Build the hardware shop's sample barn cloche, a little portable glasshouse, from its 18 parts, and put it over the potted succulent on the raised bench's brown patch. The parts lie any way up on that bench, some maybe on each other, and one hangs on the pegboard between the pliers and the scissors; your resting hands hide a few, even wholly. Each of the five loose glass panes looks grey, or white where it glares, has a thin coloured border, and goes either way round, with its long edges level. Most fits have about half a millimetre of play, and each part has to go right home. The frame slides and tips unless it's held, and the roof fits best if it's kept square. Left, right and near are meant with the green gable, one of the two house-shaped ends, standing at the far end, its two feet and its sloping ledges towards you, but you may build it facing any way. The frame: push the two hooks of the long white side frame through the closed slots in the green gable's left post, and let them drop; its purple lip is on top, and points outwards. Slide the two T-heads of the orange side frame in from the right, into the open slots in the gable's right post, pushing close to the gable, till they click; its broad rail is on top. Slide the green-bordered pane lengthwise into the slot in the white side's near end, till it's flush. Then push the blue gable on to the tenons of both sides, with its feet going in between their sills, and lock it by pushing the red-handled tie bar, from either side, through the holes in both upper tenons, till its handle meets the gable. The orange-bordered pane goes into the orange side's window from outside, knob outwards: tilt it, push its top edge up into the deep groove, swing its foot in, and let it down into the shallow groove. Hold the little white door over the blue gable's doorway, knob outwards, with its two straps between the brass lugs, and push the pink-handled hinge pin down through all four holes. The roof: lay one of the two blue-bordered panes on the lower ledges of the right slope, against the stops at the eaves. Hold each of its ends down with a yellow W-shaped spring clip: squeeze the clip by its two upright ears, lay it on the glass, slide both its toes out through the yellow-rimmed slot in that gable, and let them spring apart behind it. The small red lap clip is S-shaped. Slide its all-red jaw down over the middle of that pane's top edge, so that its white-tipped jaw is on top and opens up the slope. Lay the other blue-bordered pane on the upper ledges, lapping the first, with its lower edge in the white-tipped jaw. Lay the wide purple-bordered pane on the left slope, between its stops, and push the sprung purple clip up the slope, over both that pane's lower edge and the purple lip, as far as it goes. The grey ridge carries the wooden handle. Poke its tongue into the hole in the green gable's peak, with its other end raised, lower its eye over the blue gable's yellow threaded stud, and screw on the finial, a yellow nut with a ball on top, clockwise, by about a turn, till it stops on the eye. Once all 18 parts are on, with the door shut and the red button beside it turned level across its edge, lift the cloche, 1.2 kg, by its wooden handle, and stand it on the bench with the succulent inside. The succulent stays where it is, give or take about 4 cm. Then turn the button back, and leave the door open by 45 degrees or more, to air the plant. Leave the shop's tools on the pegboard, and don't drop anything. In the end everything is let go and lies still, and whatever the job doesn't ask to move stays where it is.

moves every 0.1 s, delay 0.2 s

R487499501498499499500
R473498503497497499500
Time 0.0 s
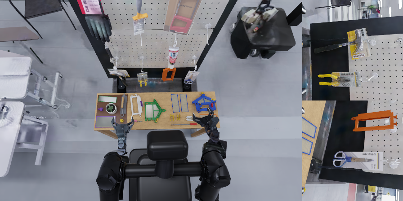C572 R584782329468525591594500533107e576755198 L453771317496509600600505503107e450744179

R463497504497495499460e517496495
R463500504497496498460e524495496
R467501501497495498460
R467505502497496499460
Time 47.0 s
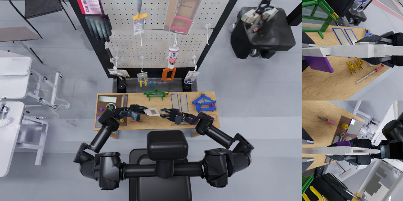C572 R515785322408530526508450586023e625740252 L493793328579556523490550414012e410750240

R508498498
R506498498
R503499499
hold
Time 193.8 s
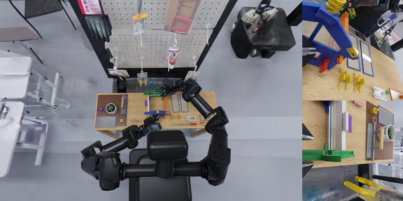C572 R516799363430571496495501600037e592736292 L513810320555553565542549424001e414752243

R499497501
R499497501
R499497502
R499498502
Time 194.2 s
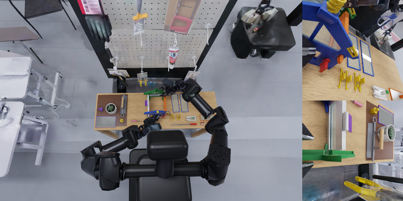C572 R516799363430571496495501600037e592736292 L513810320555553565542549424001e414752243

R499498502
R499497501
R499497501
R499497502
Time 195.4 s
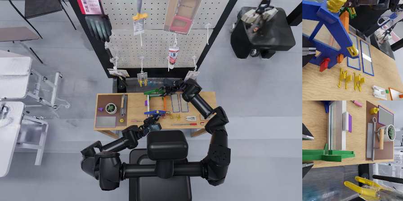C572 R516799364430571496495501600037e592736292 L513810320555553564542549424001e414752243

R499497501
R499497502
R499498502
R499498502
R499497501
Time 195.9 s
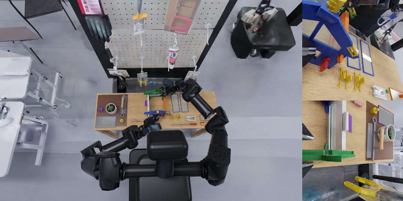C572 R516799364430571496495501600037e592736292 L513810320555553564542549424001e414752243

R499497501
R499497501
R499498502
R499498502
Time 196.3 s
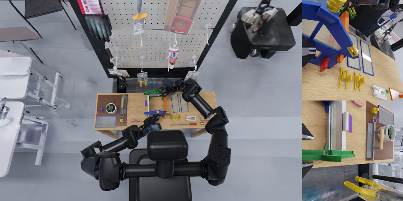C572 R516799363430571496495501600037e592736292 L513810320555553564542549424001e414752243

R499497502
R499497501
R499497501
R499497502
R499498502
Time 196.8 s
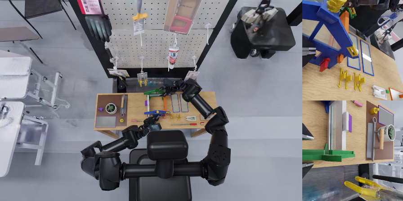C572 R516799363430571496495501600037e592736292 L513810320555553564542549424001e414752243

R499498501
R498497501
R499497501
R499497502
R499497502
R506490502 L500500492
R514483502 L500499484
R516481501 L498498484
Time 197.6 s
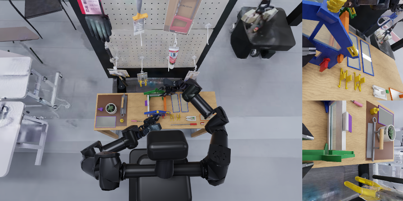C572 R517799363430571495495501600037e593736291 L513810319555553564543549424001e414752242

R514483499 L496496488
R514487494501499499490 L493492492
R517490490500500498490 L492490494
R520490483500500498493 L487486496
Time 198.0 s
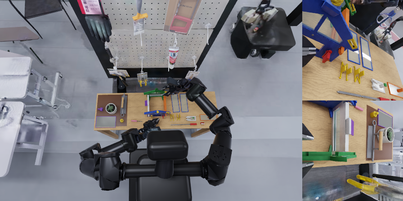C572 R524793362431572496495501600035e601734289 L512808313556553564542548423001e411750240

R523490479501500498500 L483483495
R522491481 L484484496
R522493480501499498500 L482485494
R524495479501499497500 L477485493
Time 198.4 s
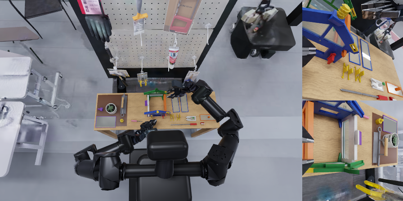C572 R535791354433575496495501600028e613732282 L505802310556553564542548423001e404744237

R525495478501500497500 L475485492
R525497477500500497500 L480489494
R525500477500500497500 L484493495
R525501477501500497500e519494476 L485495495
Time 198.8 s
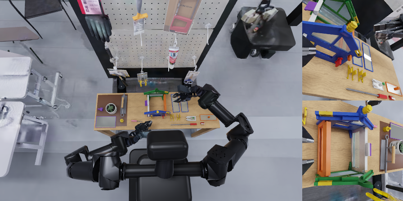C572 R545790345437577496495501600028e621729275 L497798307555553564542548423001e397737235

R526502477501500497500e518493476 L484497495
R525504477500500497500 L484499495
R525504478500499497500 L484500495
R525505478501499498500 L490500498
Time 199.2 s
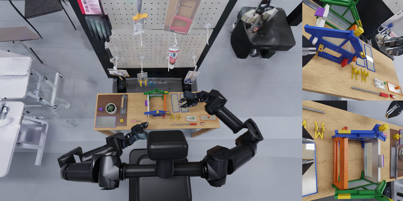C572 R556792336441581496496501600028e630725266 L491797304556553564542548423001e393731233

R526506478501500498500 L496500500
R525507477500500497500
R524508478500500497500
R524510478500500497500
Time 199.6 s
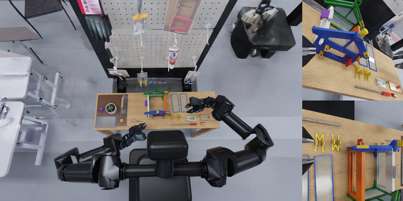C572 R568795327444583497496501600028e636718258 L489797303556553564542548423001e391728232

R524512478500500497500
R523514477500500497500
R523516477499500497500
R522516478499499497500
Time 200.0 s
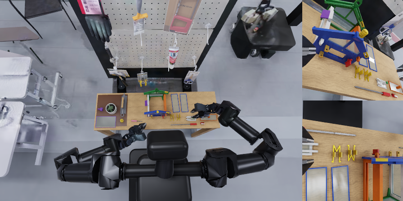C572 R580801317449586497496501600028e641711252 L489797303555553564542549424001e391728232

R522515481
R519513484500500498500
R513510489
R507507492
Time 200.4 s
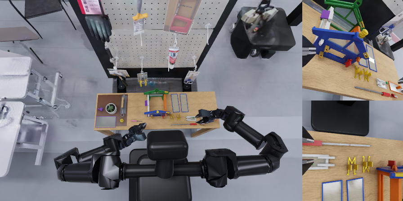C572 R588807310451587497496501600028e642708249 L489797303555553564542549424001e391728232

R507507494500500499500
R504509495
R500509497
R498506499
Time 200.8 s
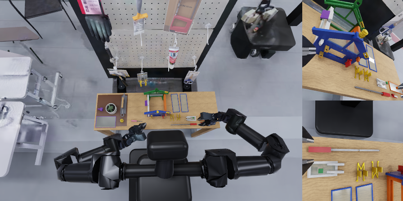C572 R591811308453588497496502600028e643707248 L489797303555553564542549424001e391728232

R497504500
R496505501
R495506501
R495506501
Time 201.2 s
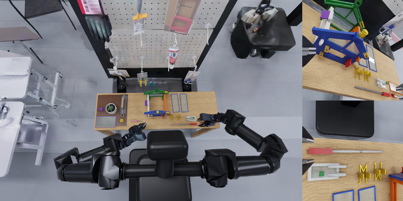C572 R590813307453588497496502600028e642709248 L489797303555553564542549424001e391728232

R496506501
R497504501
R498501501
hold
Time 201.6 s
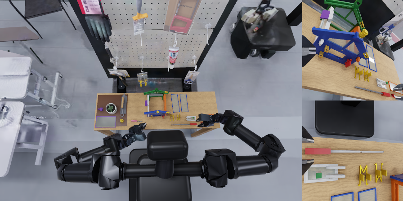C572 R589815307453588497496502600028e642711248 L489797303555553564542549424001e391728232

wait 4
R496505501
R494509500
R496508499
R498507500
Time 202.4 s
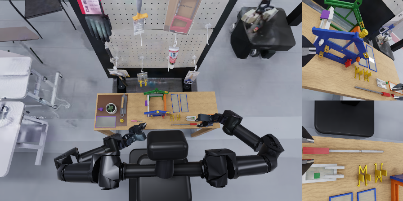C572 R587817307452588497496501600028e641713249 L489797303555553564542549424001e391728232

R497507500
R497506499
R498506499
R498507500
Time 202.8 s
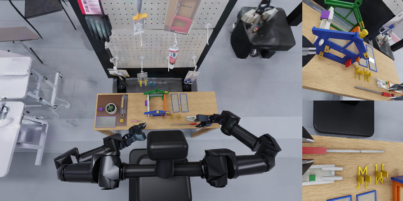C572 R586819307452588497496501600028e640715249 L489797303555553564542549424001e391728232

R497507499
R498504499
R500502499
R501501500500500500472
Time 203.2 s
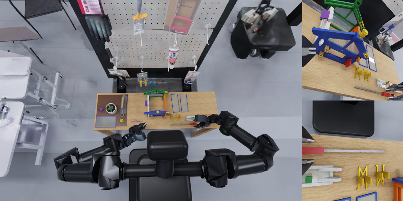C572 R585822307452588497496501600028e639717250 L489797303555553564542549424001e391728232

R501501499500500500472
R500501499500500500485
R500501499500500500488
R500501499500500500488
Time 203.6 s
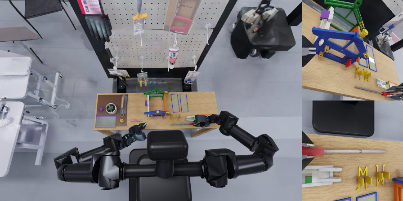C572 R585822308452588497496501600013e639717250 L489797303555553564542549424001e391728232

R500501499500500499488
hold
hold
hold
